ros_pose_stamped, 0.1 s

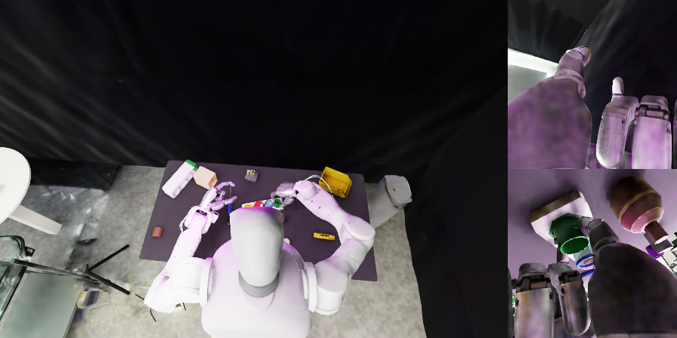R 456 -97 37, -16 19 -97, -75 -66 -1, 34, tips -45 -74 199, -45 -120 200, -25 -78 97, -4 -80 91, 14 -84 82. L 416 126 241, 23 -97 -7, 97 22 13, 50, tips -48 73 195, -47 135 196, -22 83 95, -3 85 90, 15 90 78. Camera -93 -1 1357, 50 3 -87, 4 -100 -1
right_pose: {position: {x: 0.4558, y: -0.0966, z: 0.0369}, orientation: {x: -0.905, y: 0.407, z: 0.114, w: 0.055}}
right_gripper: {position: 0.0341}
right_thumb: {thumb_x: -0.0454, thumb_y: -0.0743, thumb_z: 0.1987}
right_index: {index_x: -0.0452, index_y: -0.1205, index_z: 0.1997}
right_middle: {middle_x: -0.0254, middle_y: -0.0784, middle_z: 0.0969}
right_ring: {ring_x: -0.0044, ring_y: -0.0800, ring_z: 0.0906}
right_little: {little_x: 0.0141, little_y: -0.0845, little_z: 0.0818}
left_pose: {position: {x: 0.4163, y: 0.1259, z: 0.2413}, orientation: {x: 0.490, y: 0.544, z: -0.385, w: 0.562}}
left_gripper: {position: 0.0501}
left_thumb: {thumb_x: -0.0475, thumb_y: 0.0728, thumb_z: 0.1952}
left_index: {index_x: -0.0471, index_y: 0.1346, index_z: 0.1956}
left_middle: {middle_x: -0.0222, middle_y: 0.0833, middle_z: 0.0954}
left_ring: {ring_x: -0.0031, ring_y: 0.0849, ring_z: 0.0896}
left_little: {little_x: 0.0153, little_y: 0.0900, little_z: 0.0781}

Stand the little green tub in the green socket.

right_pose: {position: {x: 0.4548, y: -0.0965, z: 0.0329}, orientation: {x: -0.905, y: 0.406, z: 0.114, w: 0.055}}
right_gripper: {position: 0.0204}
right_ring: {ring_x: -0.0044, ring_y: -0.0799, ring_z: 0.0906}
right_little: {little_x: 0.0140, little_y: -0.0846, little_z: 0.0817}
left_pose: {position: {x: 0.4164, y: 0.1257, z: 0.2412}, orientation: {x: 0.490, y: 0.544, z: -0.384, w: 0.563}}
left_gripper: {position: 0.0537}
left_thumb: {thumb_x: -0.0473, thumb_y: 0.0734, thumb_z: 0.1951}
left_index: {index_x: -0.0468, index_y: 0.1339, index_z: 0.1956}
